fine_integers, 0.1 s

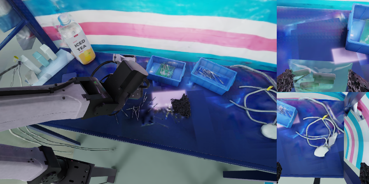R 276 -353 310, 45 2 -90, -1 -100 -2, 94. L 328 142 86, 71 7 -70, 7 -100 -3, 66. Camera 56 4 566, 43 18 -89, 21 -97 -10
27602,-35324,30959,-30384,170,-7142,9400,32846,14189,8586,-28447,-878,-12019,6605

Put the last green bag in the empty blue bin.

27589,-35321,30977,-30380,174,-7148,9400,34460,12307,11827,-29369,3644,-12645,6308
